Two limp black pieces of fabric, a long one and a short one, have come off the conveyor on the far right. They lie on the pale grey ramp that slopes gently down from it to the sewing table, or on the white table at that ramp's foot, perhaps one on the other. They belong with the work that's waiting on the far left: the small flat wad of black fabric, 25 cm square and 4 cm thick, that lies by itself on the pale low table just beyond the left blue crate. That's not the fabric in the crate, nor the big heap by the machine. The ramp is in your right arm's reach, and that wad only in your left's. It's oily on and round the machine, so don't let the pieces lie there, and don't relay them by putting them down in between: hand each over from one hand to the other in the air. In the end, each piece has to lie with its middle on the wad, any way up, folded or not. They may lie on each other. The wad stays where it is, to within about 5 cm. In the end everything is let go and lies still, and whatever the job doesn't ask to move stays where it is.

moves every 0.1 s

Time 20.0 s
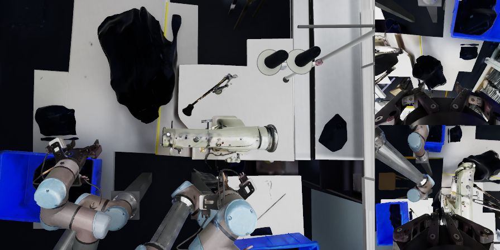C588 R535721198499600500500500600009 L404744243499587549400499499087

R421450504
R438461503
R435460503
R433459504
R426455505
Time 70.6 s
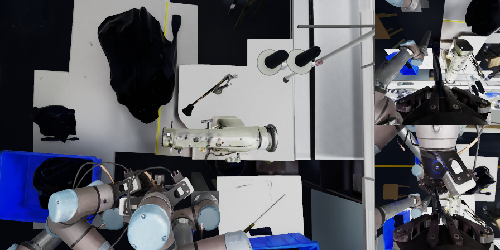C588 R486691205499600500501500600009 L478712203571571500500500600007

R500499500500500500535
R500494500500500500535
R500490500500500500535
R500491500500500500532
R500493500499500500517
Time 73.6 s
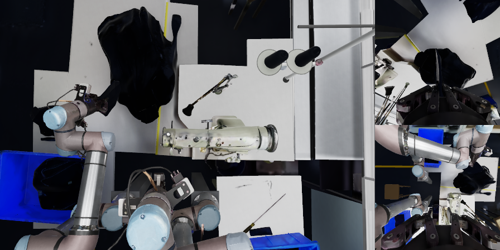C588 R485688205499600499501501600044 L409785292530588537419503559006

L406568505495481503493
L363599492492472504493
L391579489494478503493
L417561489495483503493
L395579473494478503493
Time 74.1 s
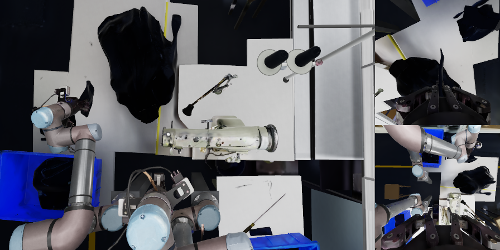C588 R485688205499600499501501600044 L376809293518591537408502539006

L419561476495483503493
L390585457493477503493
L414567463494482502493
L400581447493478502493
L426561457495483502493
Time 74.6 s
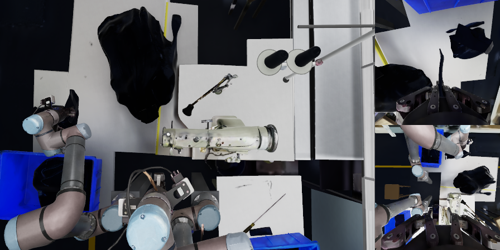C588 R485688205499600499501501600044 L348830284508594533402501519006

L421567447494482502493
L428564445494482501493
L440555450495485501493
L457540463497489501493
L474525476498493500493
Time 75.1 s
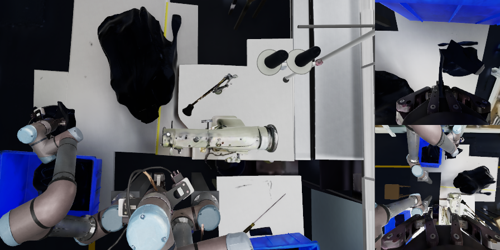C588 R485688205499600499501501600044 L328847270501596529400500503006

L487513487499496500493
L494507493
L497503496
L499502498
hold
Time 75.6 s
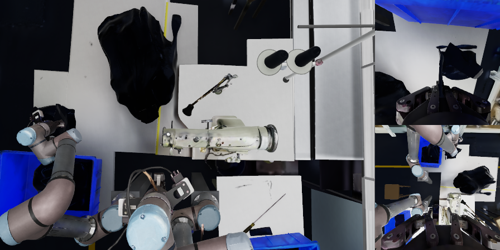C588 R485688205499600499501501600044 L325850268500596529400500500006

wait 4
L498502502500501499493
L490508504499503497493
L479518506497504493493
L466529508496506488493
L454540508496508482493
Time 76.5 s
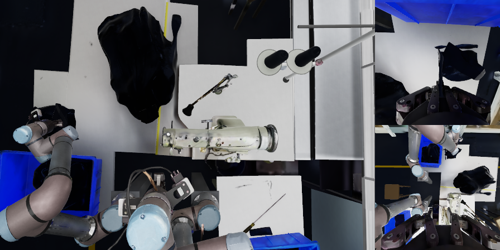C588 R485688205499600499501501600044 L321854269506596526400505503006

L444548506497508478493
L437553501498508475493
L434554496501507474493
L435553490503506474493
L440548486505505476493
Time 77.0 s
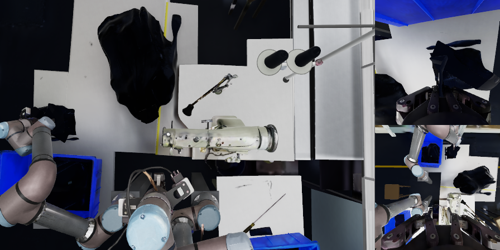C588 R485688205499600499501501600044 L303869270531592523405530510006

L449541484506503479493
L462532485505502484493
L476522489503501489493
L486512494502500494493
L492506497501500497493
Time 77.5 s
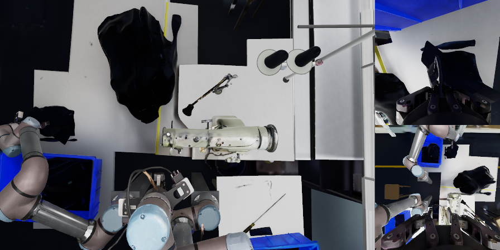C588 R485688205499600499501501600044 L292878267546585525411544513006

L496503499
L498501500
hold
hold
hold
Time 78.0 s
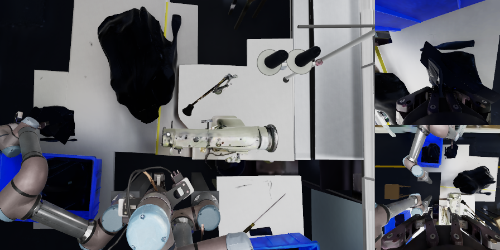C588 R485688205499600499501501600044 L291878267547585525412545513006

L500499500500500500540
L500499500500500500540
L500499500500500500540
L500499500500500500540
L496493498500500500540
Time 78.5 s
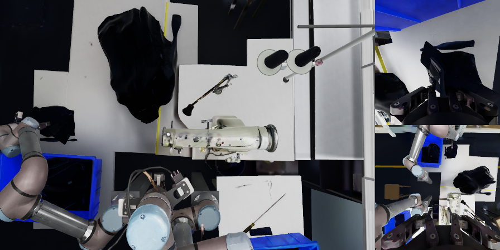C588 R485688205499600499501501600044 L291878267547585525412545513035

L493487496500500500540
L487475492500500500536
L481464490501500500533
L475454486501500500531
L471446484501500500521
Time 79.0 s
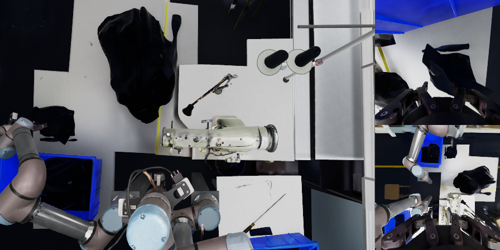C588 R485688205499600499501501600044 L287871265547584525412545513076

L470444483500500500507
L470444483
L474451485
L478458487
L485470491
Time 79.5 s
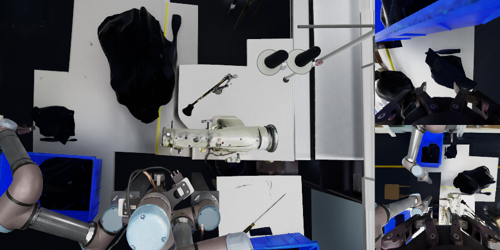C588 R485688205499600499501501600044 L280858261547584525412546513079

L490481494
L494489497
L497493499
L498496499
L499497500
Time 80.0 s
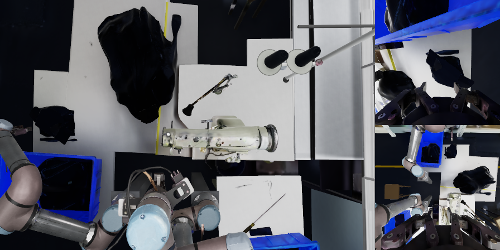C588 R485688205499600499501501600044 L277853259547584525412546513079

L499497500
hold
hold
hold
hold
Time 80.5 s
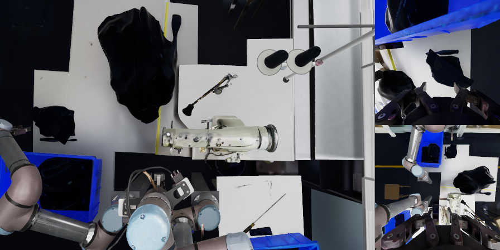C588 R485688205499600499501501600044 L277853259547585525412545513079

hold
hold
hold
hold
hold
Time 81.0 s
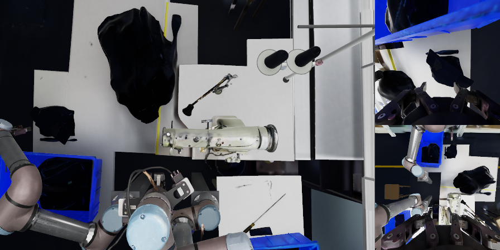C588 R485688205499600499501501600044 L277853259547585525412545513079

hold
hold
hold
hold
hold
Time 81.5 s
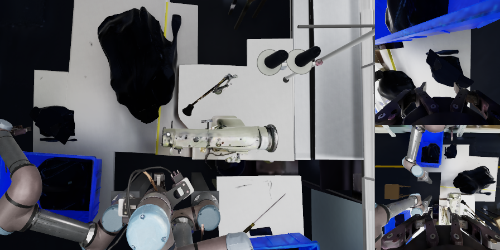C588 R485688205499600499501501600044 L277853259547585525412545513079

done
